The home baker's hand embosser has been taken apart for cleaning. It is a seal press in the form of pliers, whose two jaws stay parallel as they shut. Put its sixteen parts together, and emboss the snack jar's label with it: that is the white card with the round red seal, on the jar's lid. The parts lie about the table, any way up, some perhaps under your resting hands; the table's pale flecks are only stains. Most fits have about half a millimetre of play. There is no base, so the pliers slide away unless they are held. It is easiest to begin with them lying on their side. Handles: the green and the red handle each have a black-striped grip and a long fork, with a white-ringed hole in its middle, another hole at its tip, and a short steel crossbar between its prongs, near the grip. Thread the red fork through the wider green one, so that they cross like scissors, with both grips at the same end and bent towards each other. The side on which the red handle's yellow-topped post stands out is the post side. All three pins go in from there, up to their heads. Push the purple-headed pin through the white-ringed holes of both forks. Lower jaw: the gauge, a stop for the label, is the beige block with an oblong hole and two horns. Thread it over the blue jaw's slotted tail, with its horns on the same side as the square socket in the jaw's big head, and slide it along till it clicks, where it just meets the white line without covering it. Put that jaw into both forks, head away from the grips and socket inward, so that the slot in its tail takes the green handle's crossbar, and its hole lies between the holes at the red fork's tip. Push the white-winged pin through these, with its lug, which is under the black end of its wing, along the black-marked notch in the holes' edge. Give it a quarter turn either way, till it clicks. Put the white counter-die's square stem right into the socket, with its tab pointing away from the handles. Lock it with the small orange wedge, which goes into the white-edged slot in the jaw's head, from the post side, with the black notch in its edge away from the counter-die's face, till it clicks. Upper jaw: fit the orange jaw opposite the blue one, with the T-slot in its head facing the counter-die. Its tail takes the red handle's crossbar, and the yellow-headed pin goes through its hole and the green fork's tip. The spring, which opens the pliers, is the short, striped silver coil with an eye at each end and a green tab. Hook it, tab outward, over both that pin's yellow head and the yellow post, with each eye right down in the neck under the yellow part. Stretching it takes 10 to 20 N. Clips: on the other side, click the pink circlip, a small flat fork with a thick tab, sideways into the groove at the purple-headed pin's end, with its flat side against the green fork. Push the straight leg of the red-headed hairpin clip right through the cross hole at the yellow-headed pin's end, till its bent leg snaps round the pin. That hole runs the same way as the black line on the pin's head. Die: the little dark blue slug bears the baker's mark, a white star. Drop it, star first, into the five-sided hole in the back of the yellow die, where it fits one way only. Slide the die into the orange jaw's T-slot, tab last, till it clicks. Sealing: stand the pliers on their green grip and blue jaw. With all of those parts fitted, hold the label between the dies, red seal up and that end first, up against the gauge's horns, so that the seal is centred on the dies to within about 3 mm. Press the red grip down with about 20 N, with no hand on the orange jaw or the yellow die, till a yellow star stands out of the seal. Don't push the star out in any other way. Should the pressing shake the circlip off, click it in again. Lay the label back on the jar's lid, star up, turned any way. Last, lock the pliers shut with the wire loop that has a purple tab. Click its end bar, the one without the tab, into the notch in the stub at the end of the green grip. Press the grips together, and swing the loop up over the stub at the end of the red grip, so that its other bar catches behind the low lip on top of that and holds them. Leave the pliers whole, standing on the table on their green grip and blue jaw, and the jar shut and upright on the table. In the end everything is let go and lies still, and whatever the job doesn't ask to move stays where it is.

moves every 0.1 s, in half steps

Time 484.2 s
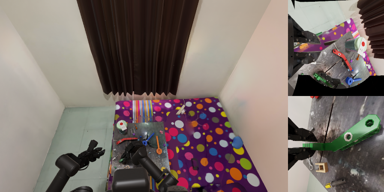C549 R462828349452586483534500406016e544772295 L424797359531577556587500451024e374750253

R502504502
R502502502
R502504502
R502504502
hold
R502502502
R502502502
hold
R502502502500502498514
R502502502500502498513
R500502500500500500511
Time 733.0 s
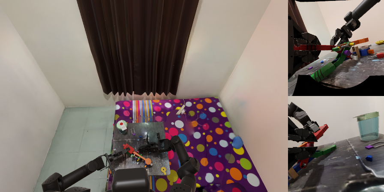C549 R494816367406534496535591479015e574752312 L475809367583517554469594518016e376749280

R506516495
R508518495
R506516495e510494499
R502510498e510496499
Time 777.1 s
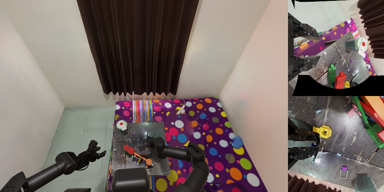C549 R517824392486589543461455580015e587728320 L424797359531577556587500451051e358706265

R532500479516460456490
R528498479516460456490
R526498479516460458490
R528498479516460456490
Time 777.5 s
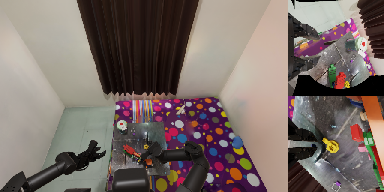C549 R523824388498586551431462561015e586722323 L424797359531577556587500451051e358706265

R530500479516460456490
R526498481516462458490
R529498483514466460490
R525500484513468465490
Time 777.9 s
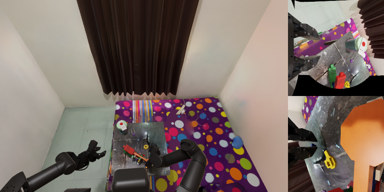C549 R529824383509577563407484533015e581717327 L424797359531577556587500451051e358706265

R525500486513470467490
R519510488510476475490
R511520493506484483490
R510518499505490487490
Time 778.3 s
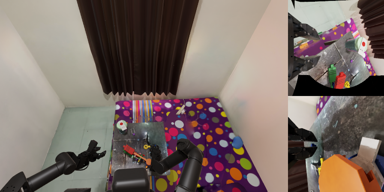C549 R532826381511571569402498518015e577715330 L424797359531577556587500451051e358706265

R506514497501492492490
R504506500
hold
hold
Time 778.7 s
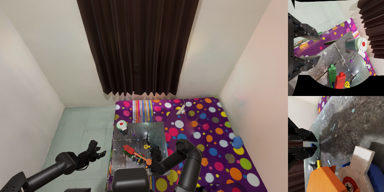C549 R533828381511571569401500516015e576716330 L424797359531577556587500451051e358706265

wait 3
R498506500
R498512500496500500490
R498516498
R498506500
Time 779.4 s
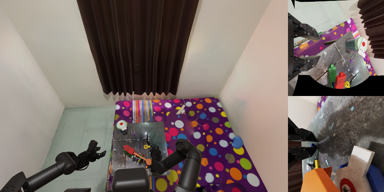C549 R533830381511572568401501515015e576717330 L424797359531577556587500451051e358706265

R500508498498502500490
R498510500
R496506500
hold
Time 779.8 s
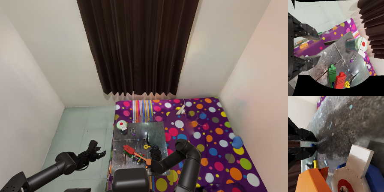C549 R533831381511572568401501515015e575717330 L424797359531577556587500451051e358706265

hold
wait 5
R502502498498500500514
R502502498498500500513
R500500498500500500511
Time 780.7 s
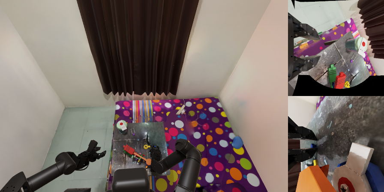C549 R532831381511573568401500516024e575717330 L424797359531577556587500451051e358706265

R500500498500500500505
hold
hold
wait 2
R498480482
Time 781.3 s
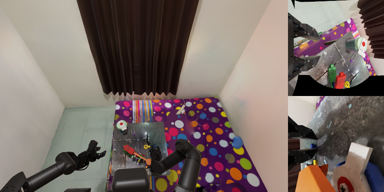C549 R532831380511573567401500516027e576717330 L424797359531577556587500451051e358706265

R495460464
R497458472496510504500
R499466486495520509500
R498474504493532515500
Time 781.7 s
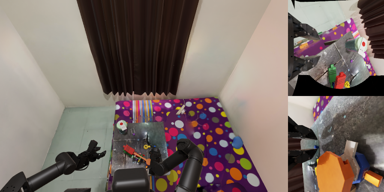C549 R532825374515576563403498526027e578714329 L424797359531577556587500451051e358706265

R497484512490538519500
R496488516488544523500
R498488516488550523500
R498486518488552523500
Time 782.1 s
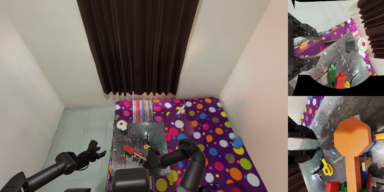C549 R532823375521584550416490553027e581716328 L424797359531577556587500451051e358706265

R498488518486552525500
R500488520486552525500
R500488520486552523500
R500488518486552523505
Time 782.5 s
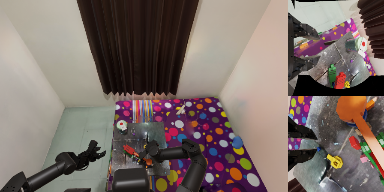C549 R532822377521593529447486584027e583721325 L424797359531577556587500451051e358706265

R500488518486552523505
R502490518486552523500
R502490518486552523500
R504490518488550521500
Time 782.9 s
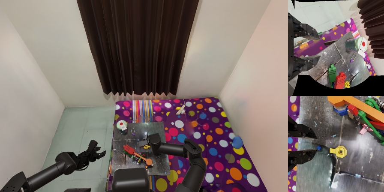C549 R532820379512599511484491598031e582726324 L424797359531577556587500451051e358706265

R502490518488548521500
R499494512490540519500
R501494512491534515500
R501496508493522509500
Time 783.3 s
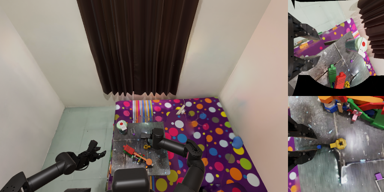C549 R532819381502600502511498599031e581729323 L424797359531577556587500451051e358706265

R501496508497516506500
R500496504498508504500
R503498506
R502498504
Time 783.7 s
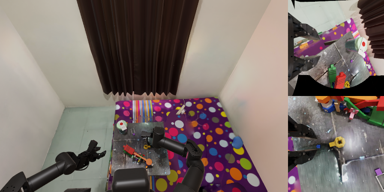C549 R532819381500600500515500599031e581730323 L424797359531577556587500451051e358706265

R504498504
R504498504
R504498504
R504498504
R504498504
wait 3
R500522500
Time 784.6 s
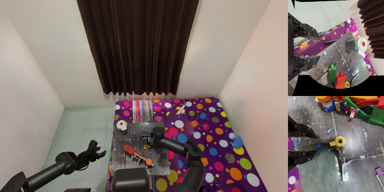C549 R532820382500600501516499599031e581730323 L424797359531577556587500451051e358706265

R502548500
R500552496
R497544494
R498528498
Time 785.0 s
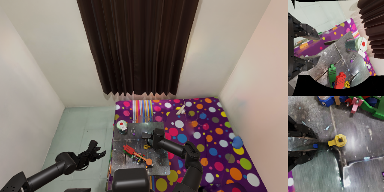C549 R533828382500600500516500599031e579734322 L424797359531577556587500451051e358706265

R498520498
R498510500500500500468
R496504500500500500468
R496500502500500500478
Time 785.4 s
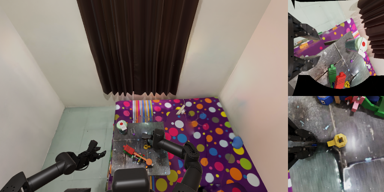C549 R533830382500600500516500599013e578735322 L424797359531577556587500451051e358706265

R496500500500500500488
R498500500500500500487
R498500500500500500487
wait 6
R500478500
R498454500
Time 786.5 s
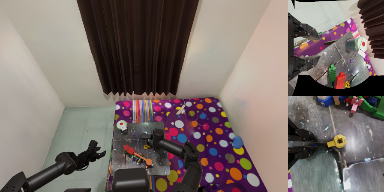C549 R532828381500600499517501599013e578734323 L424797359531577556587500451051e358706265

R468452501502486500490
R438462500502474500490
R411472494500464500490
R401476497502460500490
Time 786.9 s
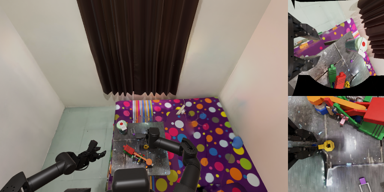C549 R519820381500600500498500600013e574730326 L424797359531577556587500451051e358706265

R434504498502472500490
R470532501500488498490
R498530500
R498514496
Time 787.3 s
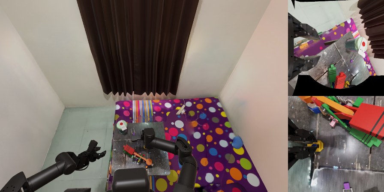C549 R512824381500600500489500599013e569731328 L424797359531577556587500451051e358706265

hold
hold
hold
R500506500
R500512498
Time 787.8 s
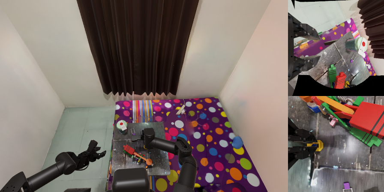C549 R512824381500600500489500599013e569731328 L424797359531577556587500451051e358706265

R500514498500500498490
R500508498
hold
hold
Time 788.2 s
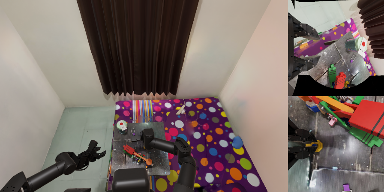C549 R512826381501600500489500599013e568732328 L424797359531577556587500451051e358706265

hold
R502506500
R502510500
R502514498
R500514498
R500510498
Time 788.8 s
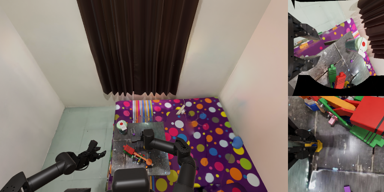C549 R512828381501600500489500599013e567733328 L424797359531577556587500451051e358706265

hold
hold
hold
R500500500500498502514
R500500500500500502507
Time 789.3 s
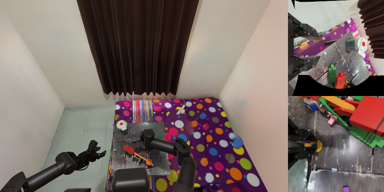C549 R512828381501600500488500599016e568733328 L424797359531577556587500451051e358706265

R502500500500500500505
hold
hold
hold
R500474500
